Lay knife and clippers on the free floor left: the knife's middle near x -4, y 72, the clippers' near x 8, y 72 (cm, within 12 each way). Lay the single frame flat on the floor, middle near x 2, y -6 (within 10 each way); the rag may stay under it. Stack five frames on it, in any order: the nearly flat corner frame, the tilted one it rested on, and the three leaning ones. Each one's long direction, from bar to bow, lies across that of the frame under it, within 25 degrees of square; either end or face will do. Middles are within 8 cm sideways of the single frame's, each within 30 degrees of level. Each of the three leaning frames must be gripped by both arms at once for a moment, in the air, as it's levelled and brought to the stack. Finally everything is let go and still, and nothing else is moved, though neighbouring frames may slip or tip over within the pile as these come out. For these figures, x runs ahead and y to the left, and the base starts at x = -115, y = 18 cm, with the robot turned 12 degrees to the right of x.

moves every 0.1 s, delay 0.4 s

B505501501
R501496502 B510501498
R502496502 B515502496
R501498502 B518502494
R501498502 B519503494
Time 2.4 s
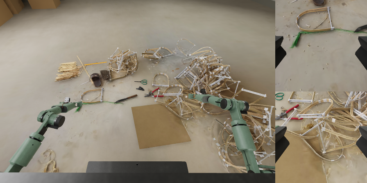C549 R613685405502568573600500497076e614639267 L389694398500566575600500499077e386640257 E500548

R501497501 B519503493
R501498501 B519504493
B519504493
B519504493
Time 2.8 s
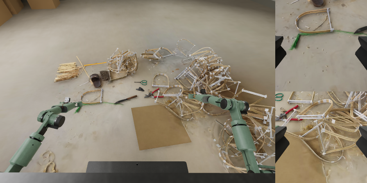C549 R608688407502568573600500498076e610641269 L385697399500566575600500500077e382642258 E500548

B519503493
B519503492
B519503492
B519504492
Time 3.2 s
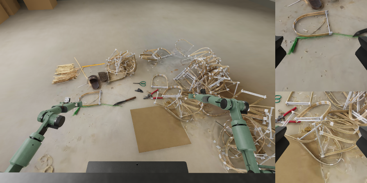C548 R606688409501568573600500499076e610642270 L383698398499566575600500501077e382643257 E500548

B520504492
B520504493
B520504493
B519504493
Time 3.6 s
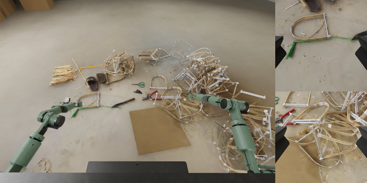C549 R608684410502568573600500497076e610638271 L385694402500566575600500500077e382639261 E500548

B519503493
B519503492
B519503492
B519504492
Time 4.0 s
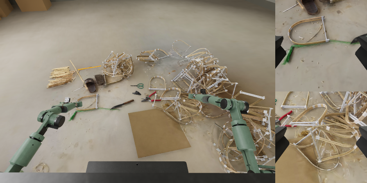C549 R609689408501568573600500498076e612643269 L386699398500566575600500500077e384644257 E500548

B519504493
B519504493
B519504493
B519504493
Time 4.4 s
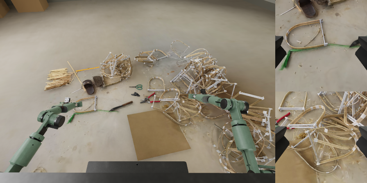C549 R609689407500568573600500500076e614642268 L386698394498566575600500502077e386644253 E500548

B519504492
B520503492
B520503492
B520503492
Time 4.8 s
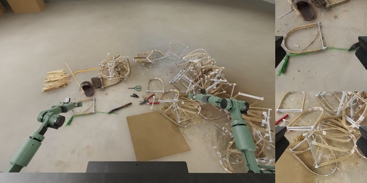C549 R610687408501568573600500498076e613640269 L387696398500566575600500501077e385642257 E500548

B519503493
B519504493
B519504493
B519504493
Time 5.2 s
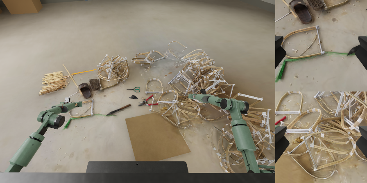C549 R610690410502568573600500497076e612644271 L387700402500566575600500500077e384645261 E500548

B519504492
B519503492
B519503492
B519503492
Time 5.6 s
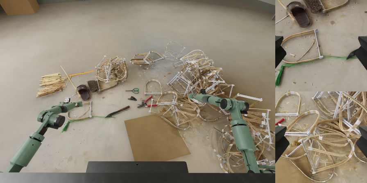C548 R610687409501568573600500498076e613640271 L387696400500566575600500500077e385642259 E500548

B519503493
B519503493
B519503493
B519503493
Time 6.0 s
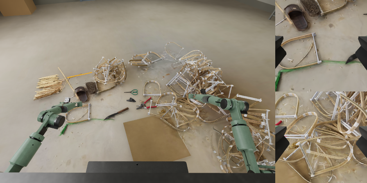C549 R610688406502568573600500497076e611642267 L387698399500566575600500499077e383643258 E500548

B520503492
B520503492
B520503492
B519503493
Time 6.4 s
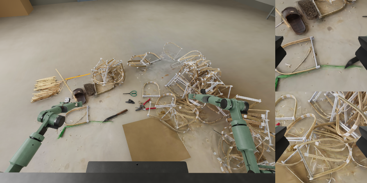C549 R610688405501568573600500498076e612641266 L386697396500566575600500500077e384643255 E500548

B519503493
B519503493
B519503493
B519503492
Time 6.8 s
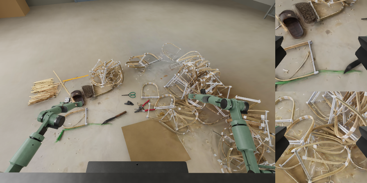C549 R608688405502568573600500497076e610642266 L385698397500566575600500500077e382643256 E500548

B519502492
B519502492
B519502492
B520502493
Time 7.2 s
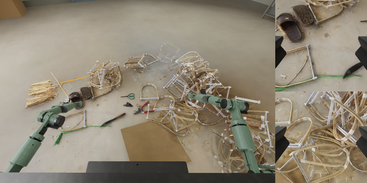C549 R607684403501568573600500499076e611638264 L384694392499566575600500501077e383639251 E500548

B520502493
B520501493
B520501493
B519501492
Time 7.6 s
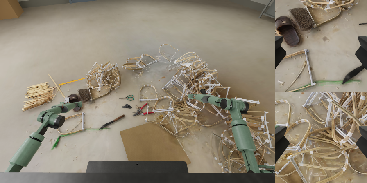C549 R606686406501568573600500498076e609640267 L383696397500566575600500500077e381641256 E500548

B519501492
B519501492
B520501492
B520501493
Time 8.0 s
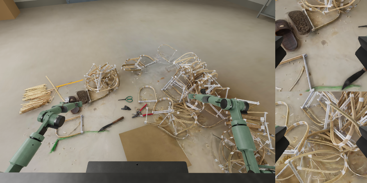C549 R608690405502568573600500498076e610644266 L385700397500566575600500500077e382645256 E500548

B520501493
B520501493
B520500493
B520500492
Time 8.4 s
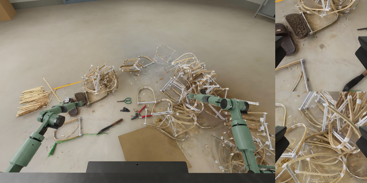C550 R608689405500568573600500499076e613643266 L385699392499566575600500502077e385644251 E500548

B519500492
B519501492
B519501492
B520501493
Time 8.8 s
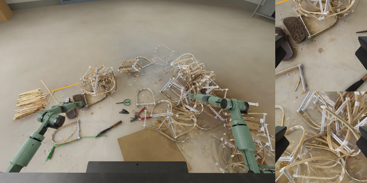C549 R605688406502568573600500498076e608642267 L382698397500566575600500500077e380643256 E500548

B520501493
B520501493
B520501493
B520501493
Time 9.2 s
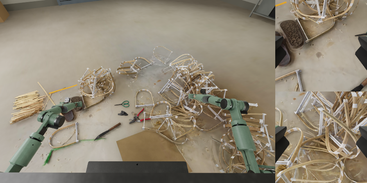C549 R607686407501568573600500499076e611640268 L384696396499566575600500501077e383641255 E500548

B519501492
B519501492
B519501492
B520501492
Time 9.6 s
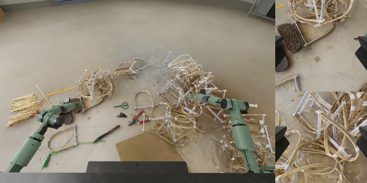C549 R609688407501568573600500498076e612642268 L386698397500566575600500501077e384643256 E500548

B520501493
B520501493
B520501493
B520500493
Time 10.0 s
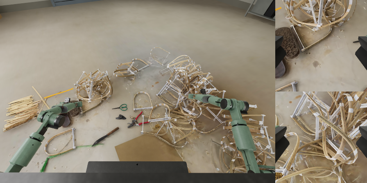C549 R608689407502568573600500498076e610643268 L385699398500566575600500500077e382644257 E500548

B520500492
B520500492
B520501492
B519501492
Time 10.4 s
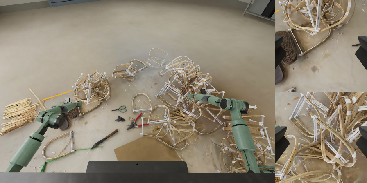C548 R609686409501568573600500498076e612639270 L386695400500566575600500500077e384641259 E500548

B519501493
B519501493
B520501493
B520501493
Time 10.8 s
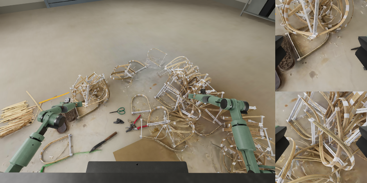C549 R608688406502568573600500498076e610641267 L385697397500566575600500500077e382642256 E500548

B520501492
B520501492
B520501492
B520501493
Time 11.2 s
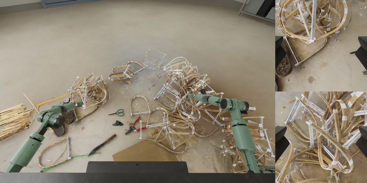C549 R610686407501568573600500498076e613640268 L387696398500566575600500500077e385641257 E500548

B520501493
B519501493
B519501493
B519501492
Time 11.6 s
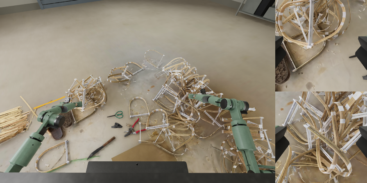C549 R610688404501568573600500498076e613641265 L387697395500566575600500500077e385643254 E500548

B520501492
B520501492
B520501492
B520501493
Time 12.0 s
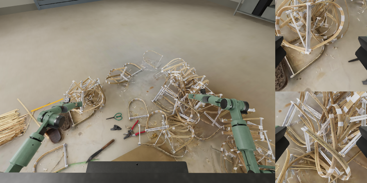C549 R609688406501568573600500498076e612641268 L386697397500566575600500500077e384643256 E500548

B520501493
B515500495
B510500497
B505499498
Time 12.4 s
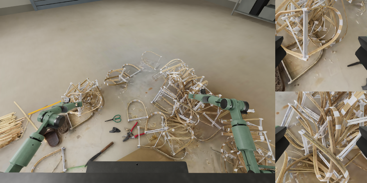C549 R610688405501568573600500498076e613642266 L387698396500566575600500500077e385643255 E500548

hold
hold
hold
hold
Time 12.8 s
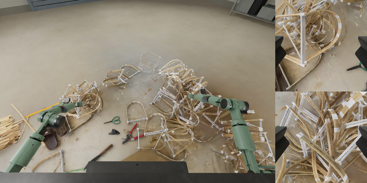C549 R611687408500568573600500499076e616640269 L388696395499566575600500502077e388642254 E500548

R496497502e501499502
R484487509501498503500e504498510
R468474517501496505500e508495520
R455463521501496506500e512492530
R447455521501495507500e516488537
R444453517500494507500e519484542
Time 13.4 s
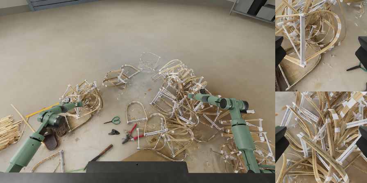C549 R608685409498568573600502501076e617639272 L388696395499566575600500502077e388642254 E500548

R447454511498494505500e521479547
R454459504496495503500e522474549
R464465498495497501500e523469548
R479472493494499498500e525465546
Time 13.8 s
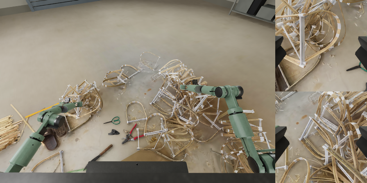C549 R588670416487567573599512506076e622636284 L388696395499566575600500502077e388642254 E500548

R494479490493502496500e525462543
R509485489493505494500e524460538
R521488490494507493500e523460533
R530491490495509493500e522462527
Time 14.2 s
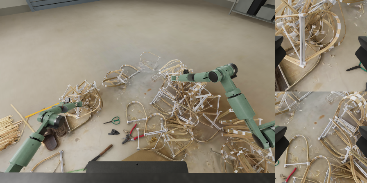C549 R569653415481572566598517510076e632622306 L388696395499566575600500502077e388642254 E500548

R534492491495510492500e518466521
R532493493496509493500e514472516
R525494495498507495500e512479510
R516496497499504497500e508488505
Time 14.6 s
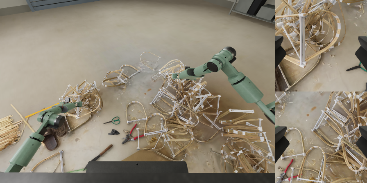C549 R574649411492579560600510500076e641609319 L388696395499566575600500502077e388642254 E500548

R506498500e503496501
hold
hold
hold
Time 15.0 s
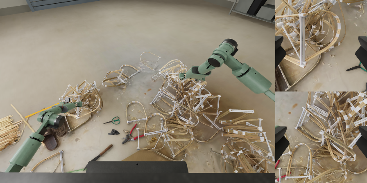C549 R587646408507582556599500487076e646598326 L388696395499566575600500502077e388642254 E500548

hold
L504498501e499499502
L518494505499503499500e495499508
L535489509498508498500e491497515
L551484510498511497500e488495522
L562484506496513497500e484493527
L570487497493516498500e482490532
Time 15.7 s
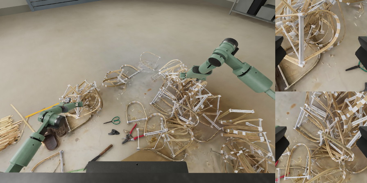C549 R587646408507582556599500487076e647597326 L390696395499567574600500501077e387641255 E500548

L572491485491518500500e481488535
L568498470489519502500e480485536
L559507456486520505500e480482537
L544515445485520509500e481480537
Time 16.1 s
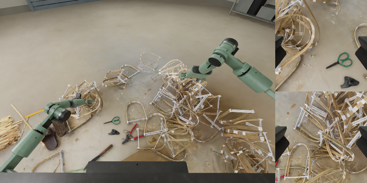C549 R587646408507582556599500487076e647597326 L418690397518572567598494480077e380638266 E500548

L526521436484519512500e482479534
L507525431483517514500e484479532
L490525432483515515500e485479528
L477523436484514516500e487480525
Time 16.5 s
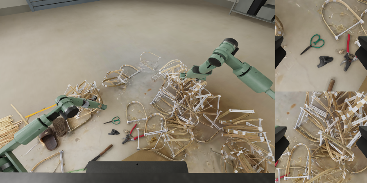C549 R587646408507582556599500487076e647597326 L445692379530585544588494453077e372631281 E500548

L469519443487511515500e488482520
L468513454489508513500e490485515
L472509467492506511500e494489512
L483504482496503506500e497493507
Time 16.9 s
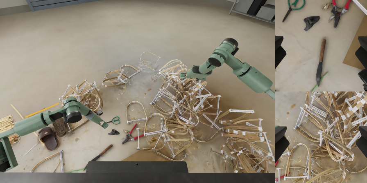C549 R587646408507582556599500487076e647597326 L444702352519597517577496436077e366624292 E500548

L493501494498501502500e499497503
hold
hold
hold
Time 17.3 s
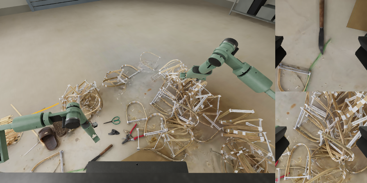C549 R587646408507582556599500487076e647597326 L433708334502600501569499428077e362618299 E500548

hold
R500506500e501507500 L500507500e501507500
R500513500e501514499 L500514500e501514500
R500516499e502518501 L501516499e499519502
R500518500e502520501 L500518500e499521502
R500518501e501518500 L500518500e500519501
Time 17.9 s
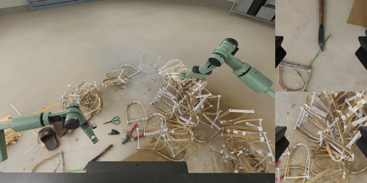C549 R587646408507582557599500487076e647599326 L431709333501600500569499427077e362619299 E500548

R499518500e501518500 L500518500e500518501
R499518500e501518500 L500518500e500518501
R500517500e501518499 L500518500e500518500
R500517500e501518499 L500517500e501518500
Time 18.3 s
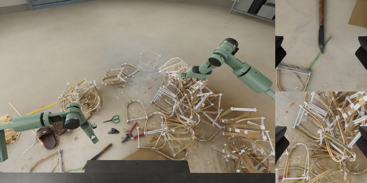C549 R580648406508582556599500485076e638599323 L423710333501600500567499426077e353619300 E500548

R500517499e502518501 L499516500e499519502
R500518500e502519501 L500518500e499521502
R500518501e501519500 L501518500e500519501
R500518500e501518499 L500518500e500518501
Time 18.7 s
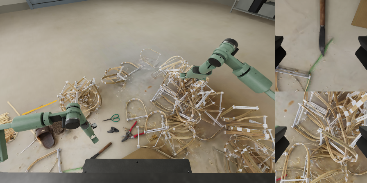C549 R585650409508582556599500486076e643601326 L428712336501600500568499427077e358621303 E500548

R500518500e501518499 L500518500e500518500
R500517500e501518499 L500518500e500518500
R500517500e501517499 L500518500e500518500
R500518500e501518499 L500518500e500518500
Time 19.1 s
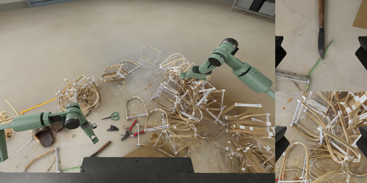C549 R585652406508582556599500486076e643603324 L429714333501600500568499427077e358624300 E500548

R500518500e501518499 L500517500e500518500
R500518500e501518499 L500517500e500517500
R500518500e501518499 L500518500e500517501
R500517500e502518501 L500517499e499520502
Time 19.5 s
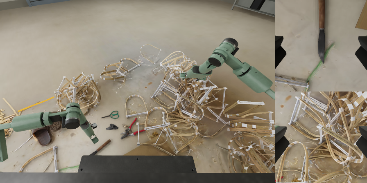C549 R587650407508582556599500485076e645601324 L430712334501600500567499426077e360622302 E500548

R500517500e502519502 L500518500e499521502
R500517500e502519500 L500518500e500519501
R500518500e501518499 L500518500e500518500
R500518499e502518501 L499517500e499520502
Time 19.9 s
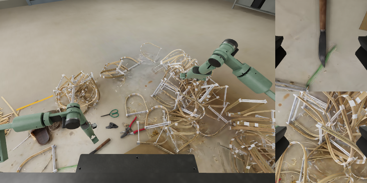C549 R584651405508582556599500485076e642601322 L428712332501600500568499426077e357621299 E500548

R500518500e502520502 L500518500e499521502
R499517500e501519501 L500518500e500519501
R500518500e501518500 L500518500e500518501
R501517500e502518501 L499517501e498519502
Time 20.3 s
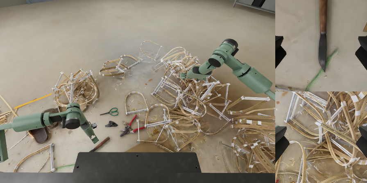C549 R583652405508582556599500486076e642602323 L427714333501600500568499426077e356622300 E500548

R500518500e501520501 L500518500e499521502
R500518500e501519500 L500518500e500519501
R500518500e501518500 L500518500e500518500
R500517500e501518500 L500518500e500518500
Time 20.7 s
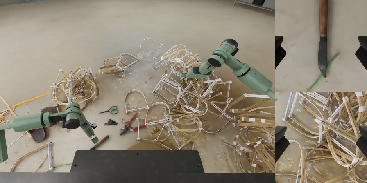C549 R587650405508582556599500486076e645601322 L430712332501600500568499427077e360621298 E500548

R500517500e501518500 L500518500e500518500
R500518500e501518500 L500518500e500517500
R500512500e501512499 L500511500e500511500
R500505500e502506501 L499504500e499507502
